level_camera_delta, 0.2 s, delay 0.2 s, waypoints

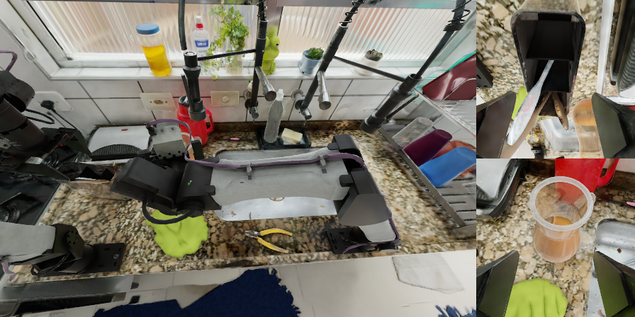R -154 384 283, -26 29 92, 96 -1 28, 86. L -452 398 272, -3 100 0, 7 1 100, 87. Camera 561, 3 79 61, 100 -3 0

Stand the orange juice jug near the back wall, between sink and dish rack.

R503498502502501499501 L500500500500501499500
